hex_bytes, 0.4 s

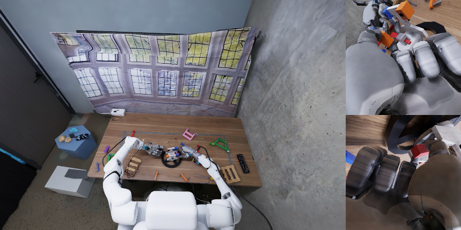R 57 1238 591, -71 69 -12, 15 -2 -99, 19, tips -51 -153 231, -48 -179 230, -23 -147 130, -4 -151 127, 16 -156 123. L -40 1180 605, 90 -21 -39, 19 98 -8, 21, tips -66 151 222, -66 181 222, -30 149 127, -9 149 125, 11 154 120. Camera 1293, 1 76 65, 100 -1 0

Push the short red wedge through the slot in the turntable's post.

76380A672800800800C5C800800800800800800800800800800800800800800800800800800800800800FFF800800800800800800800800800800800800800800800
